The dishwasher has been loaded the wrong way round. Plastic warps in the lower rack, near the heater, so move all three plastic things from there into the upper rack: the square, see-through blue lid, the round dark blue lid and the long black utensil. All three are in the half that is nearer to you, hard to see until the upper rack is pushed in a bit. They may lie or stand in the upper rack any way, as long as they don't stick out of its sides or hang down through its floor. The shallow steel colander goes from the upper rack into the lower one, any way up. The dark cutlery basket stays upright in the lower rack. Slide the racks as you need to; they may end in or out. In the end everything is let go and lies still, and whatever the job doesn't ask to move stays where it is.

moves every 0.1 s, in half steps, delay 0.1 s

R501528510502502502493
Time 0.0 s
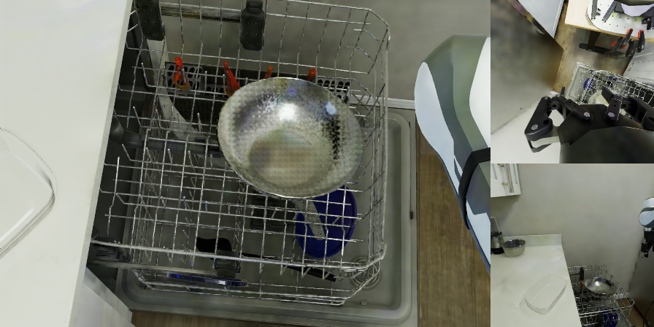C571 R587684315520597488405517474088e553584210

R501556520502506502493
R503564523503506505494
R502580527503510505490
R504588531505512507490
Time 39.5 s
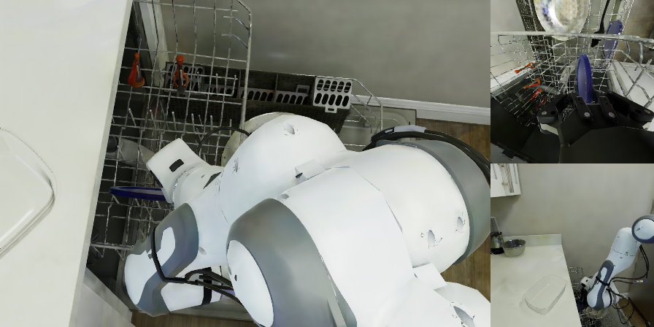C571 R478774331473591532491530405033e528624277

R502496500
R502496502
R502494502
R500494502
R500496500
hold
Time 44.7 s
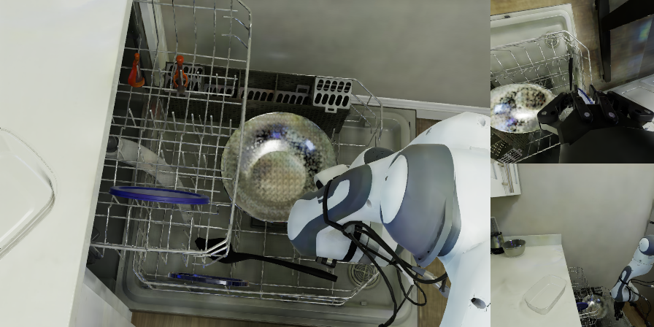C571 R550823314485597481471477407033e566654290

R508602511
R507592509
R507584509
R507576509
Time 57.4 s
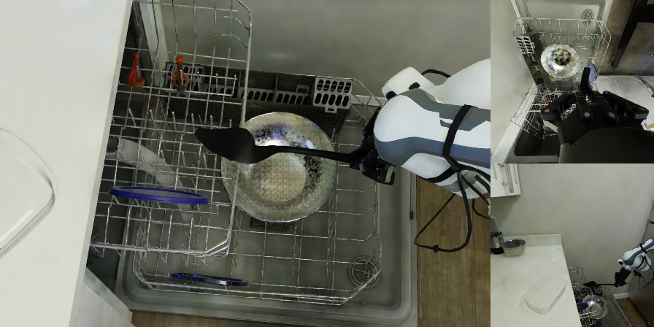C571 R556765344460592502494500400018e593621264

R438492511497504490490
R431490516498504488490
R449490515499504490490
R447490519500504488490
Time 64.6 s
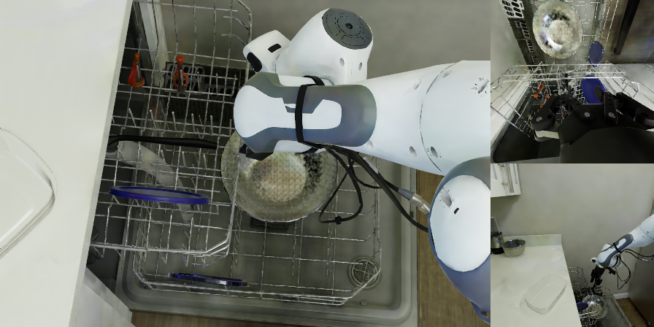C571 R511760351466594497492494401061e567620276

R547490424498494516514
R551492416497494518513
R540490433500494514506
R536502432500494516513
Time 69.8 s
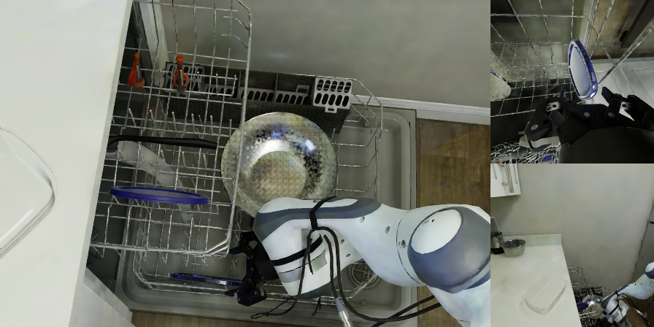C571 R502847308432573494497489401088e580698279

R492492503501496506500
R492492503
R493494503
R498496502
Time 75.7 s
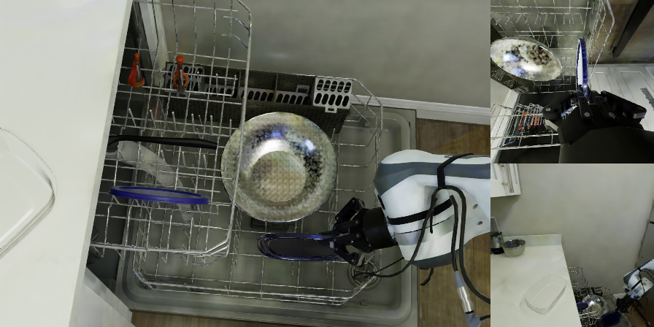C571 R548807319435576502493497400011e602652272

R489322521501502496490
R493314521501504496490
R495314518501504494490e466342430
R498316514501504494490e458348425
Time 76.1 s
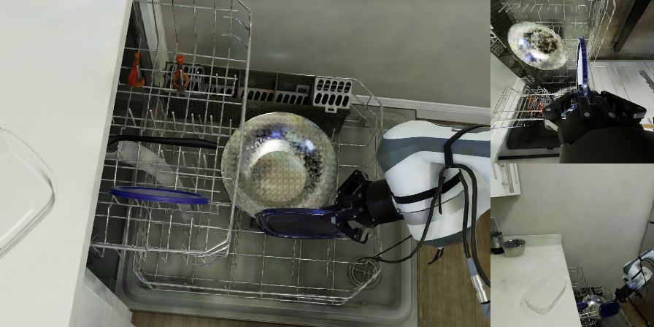C571 R546788325436577503493499400011e599636269

R498320512501502494490
R501324510501502494490
R502326512499504492490
R502328514499504492490
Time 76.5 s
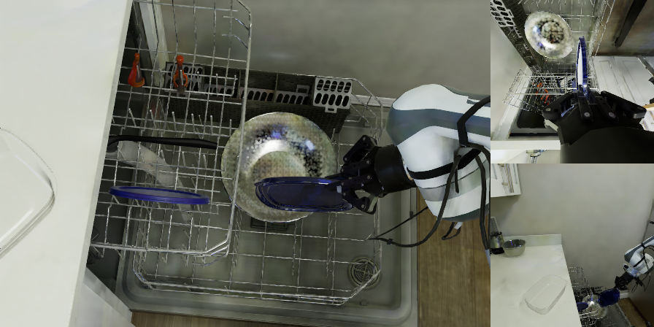C571 R545759332437578506492501400011e592615259

R502338512499504490490
R504348511499504490490
R505372505499504492490
R508390503499504492490
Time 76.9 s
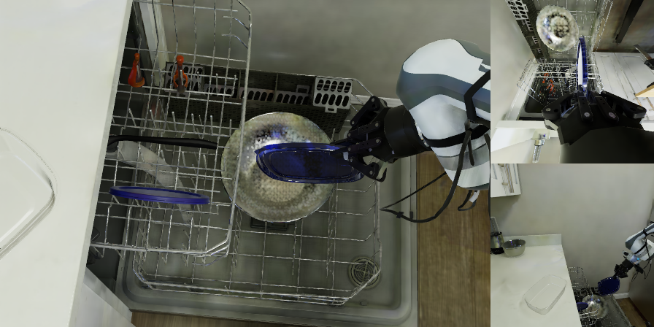C571 R544736338439579507492503400011e581601250

R511430496499504494490
R511462494499504496490
R509484491
R508494489
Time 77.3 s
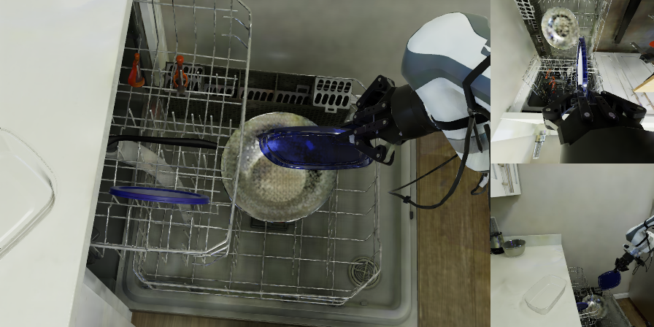C571 R544725339441581508492504400011e574595245

R506498489
R505496491
R505496493
R505496497
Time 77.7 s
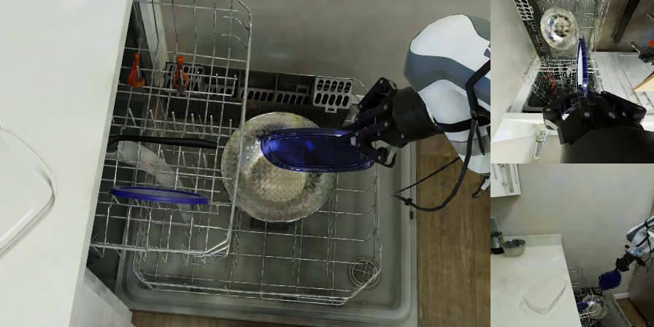C571 R544725338441580508491503400011e574595244

R502496498
hold
hold
hold
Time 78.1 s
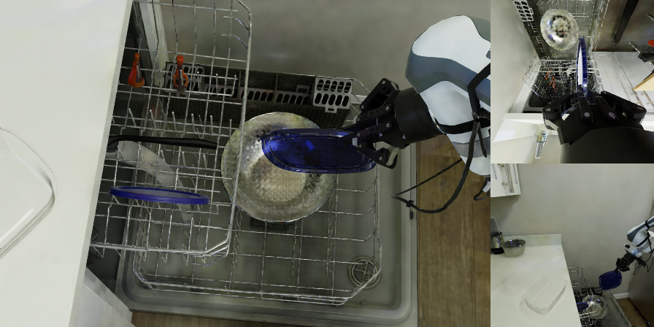C571 R545724338441581508490503401011e573595243

hold
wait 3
R477502519
R452502537500500498490
R454502538
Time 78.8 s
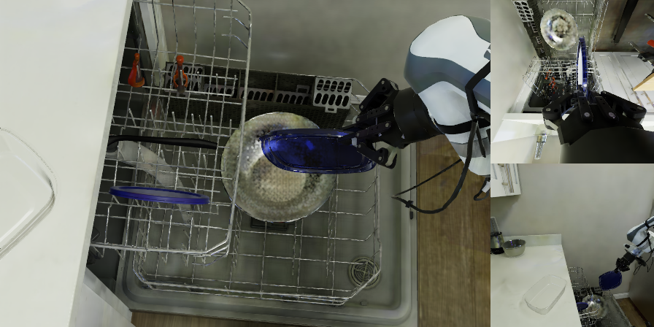C571 R544724338442581508490502400011e573594243

R442504554
R436508565505500497490
R430510575
R444512565
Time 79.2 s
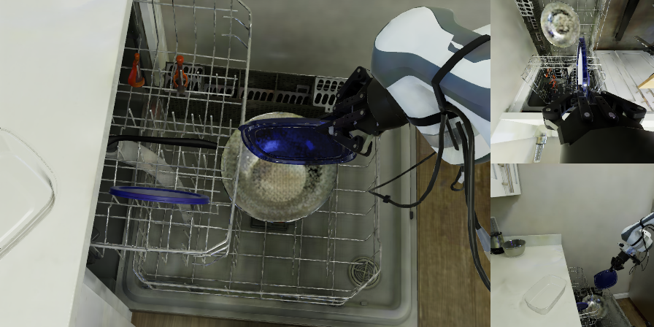C571 R535723343443582508490503401011e571595246

R442514566502500498490
R443516571
R436518580503500496490
R446518569
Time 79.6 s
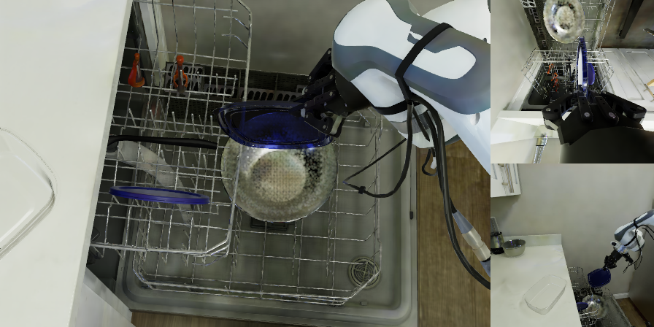C571 R525723349445583508491503400011e570598251

R441520570
R441520572
R434522579503502496490
R445522571
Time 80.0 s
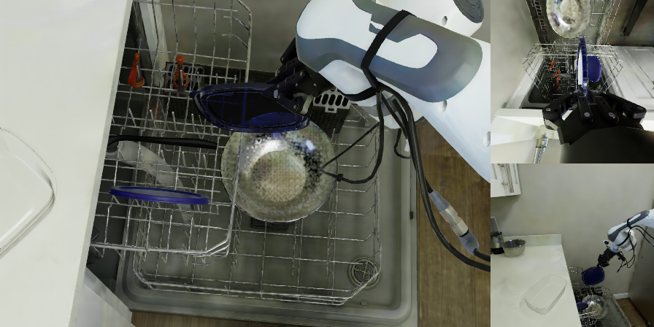C571 R517722356445583508491504400011e569600256

R441524572
R439524574
R434526579503500496490
R446528569
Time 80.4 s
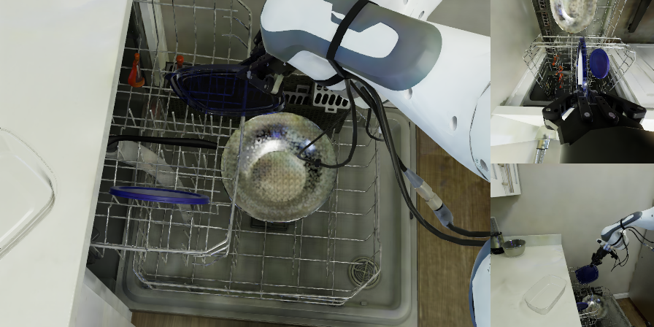C571 R506722364447584509491505401011e566605262

R443536571
R441542572503502496490
R441546572503502494490
R439566570504502499490
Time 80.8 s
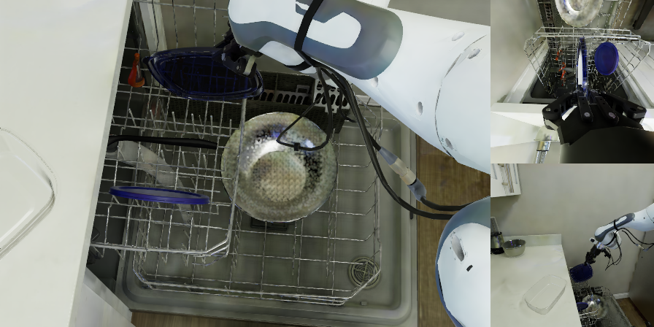C571 R496723371448585509491505401011e562610268

R440582566506502501490
R458582554506500503490
R474600543505500505490
R485614532507500507490
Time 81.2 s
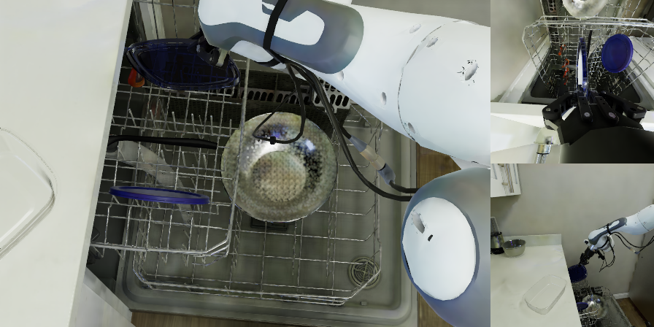C571 R487728377446584511491507401011e559617275

R490626527509498509490
R491608521509498507490
R488606512511498510490
R489606506512496512490
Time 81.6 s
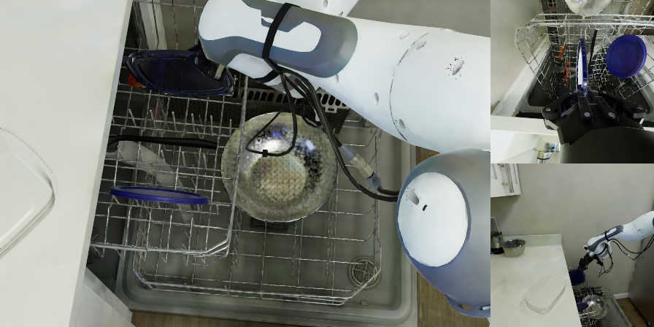C571 R486741379444582513490509401011e561625280

R490612501514496514490
R494596499512496512490
R497596492514498512490
R496590487519498511490
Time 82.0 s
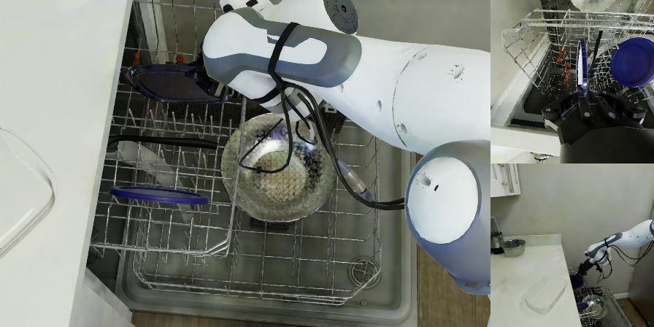C571 R486753378440578516491513401011e565635284

R494586483519498511490
R495574481515498508490
R495566479513498508490
R497558481513496506490
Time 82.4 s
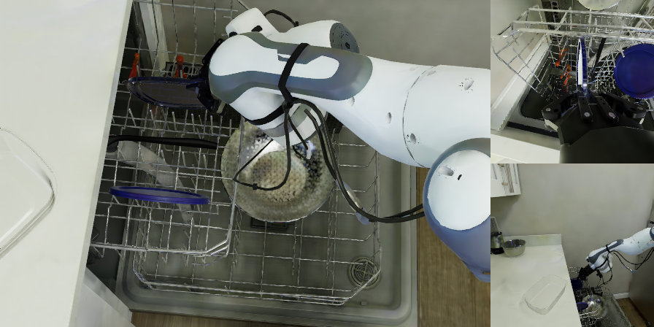C571 R486762377436574521490519402011e570643286

R497552481514496504490
R497550481512496504490
R496548483510498503490
R496542485508498501490
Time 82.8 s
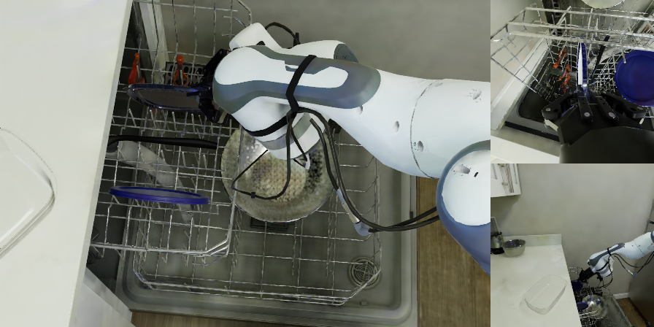C571 R486766375434571524490523403011e574649287

R496540485508498501490
R496540483508496501490
R497540481508496501490
R496538483508498501490
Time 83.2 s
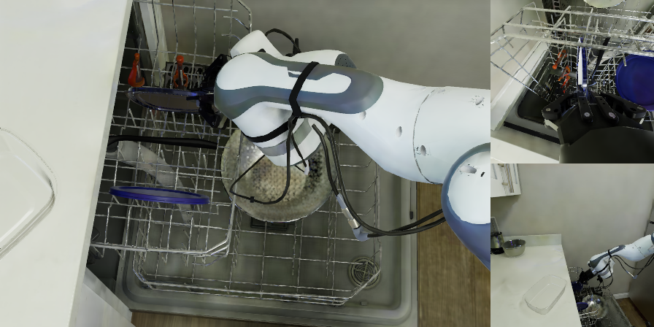C571 R485768375433570525490525404011e576652287

R496534485506498501490
R496528487506498501522
R496526487504498499522
R497524490504498499522
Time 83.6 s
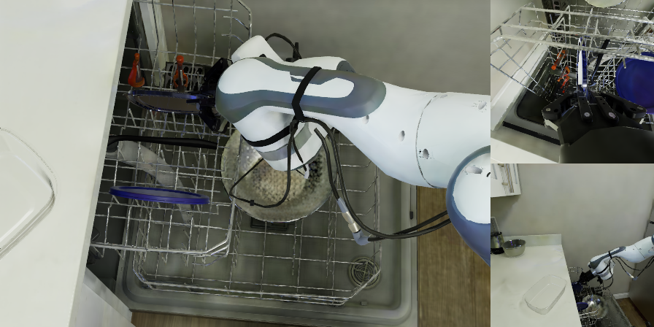C571 R485769374433569526490526404016e577654287

R498524488504498499513
R497524490502498498505
R499518492
R501510496
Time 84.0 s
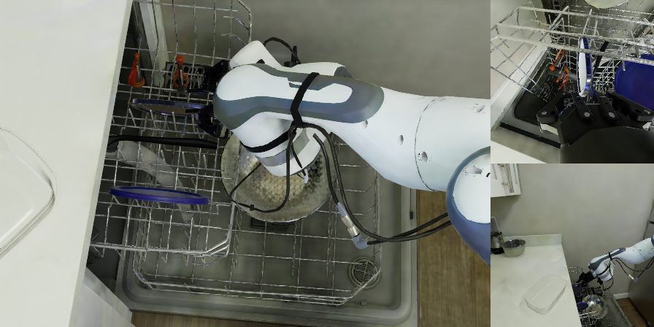C571 R485772373433569527491528404034e577656287

hold
R502498502
R502496502
R500496502
R500496502
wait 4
R523478493
R543456484
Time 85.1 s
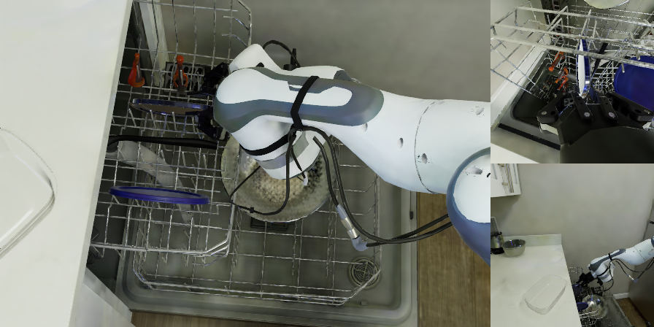C571 R485772373433569527491528405034e578656286

R567422469
R586396454
R585374444489500490525
R580362437481500481525
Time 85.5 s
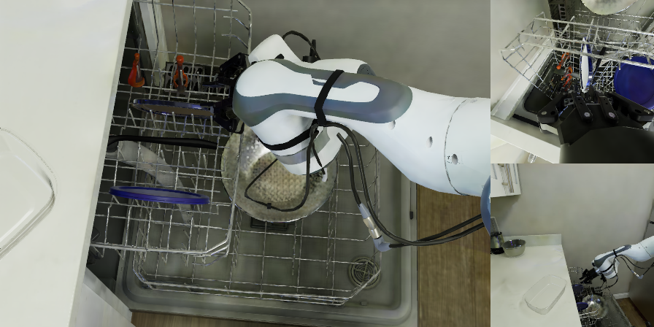C571 R494762373433568530489530405035e583648283

R562366438476502472540
R547368444474504468532
R537388451476506468535
R536408459478506473526e417364433
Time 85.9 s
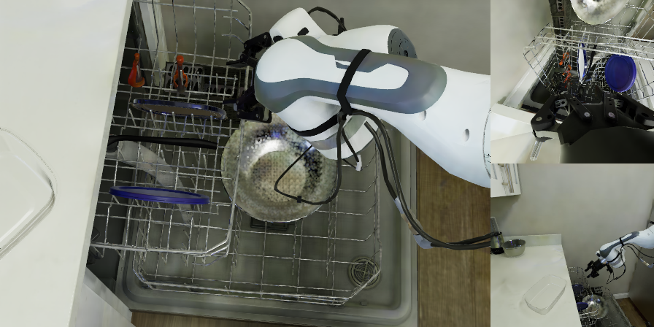C571 R502743369439576524491524403066e582626274

R527444468483506479517e442412451
R522474475488506488509
R515498478491504493500
R509508483492502497500
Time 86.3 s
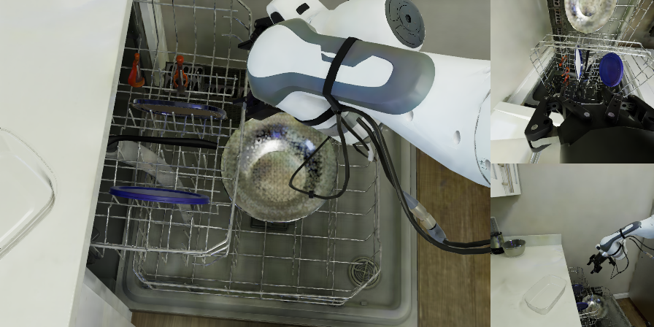C571 R505733366447582521491520402088e574612267

R504510486494500497500
R501504490
R499502494
R499498496
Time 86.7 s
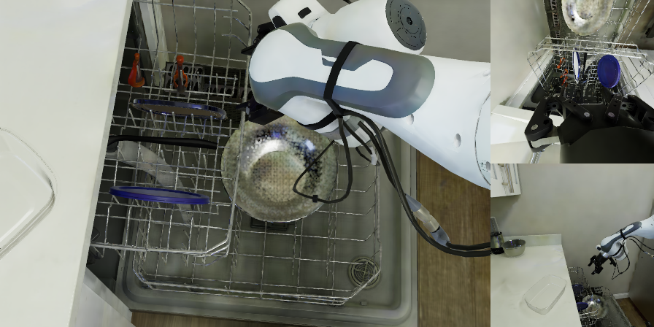C571 R506734365448583520491518402088e574611267

hold
hold
hold
hold
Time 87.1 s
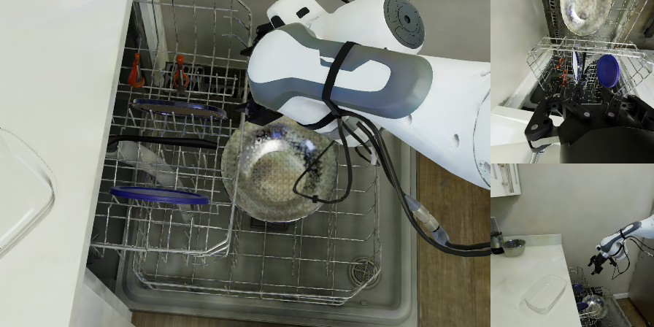C571 R506734364448583519491517402088e573611267

hold
hold
hold
hold
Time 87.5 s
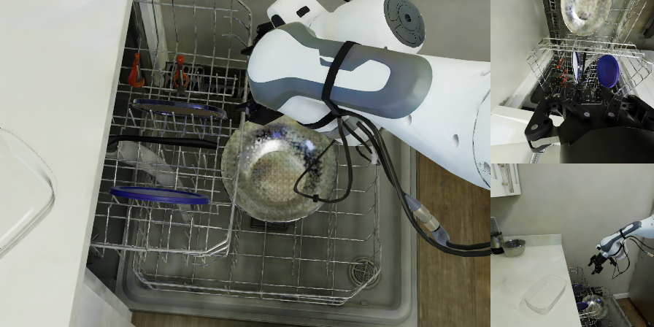C571 R506733364449584519491517402088e573611266

hold
hold
hold
hold
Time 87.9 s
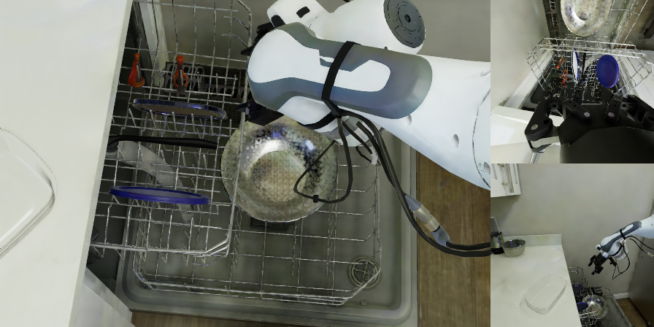C571 R506734364449584519491517402088e573611266

hold
hold
hold
hold
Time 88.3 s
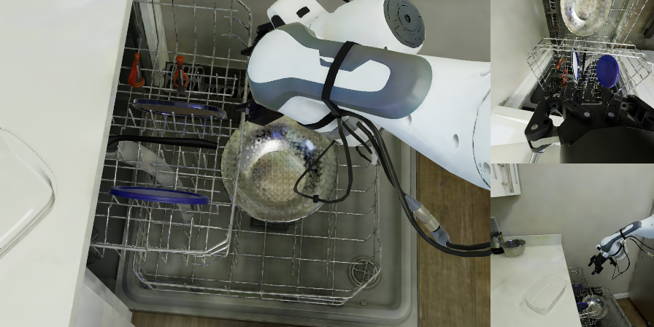C571 R506734364449584519491517402088e573611266

hold
hold
hold
hold
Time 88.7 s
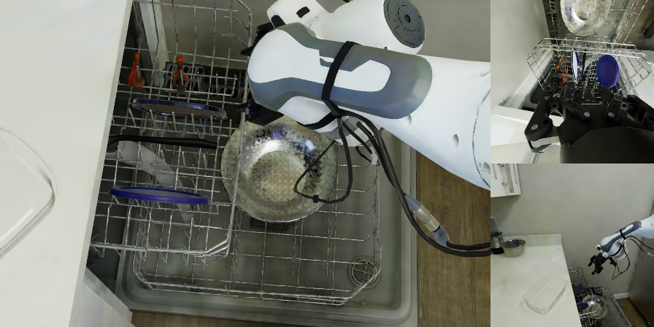C571 R506734364449584519491517402088e573611266

done
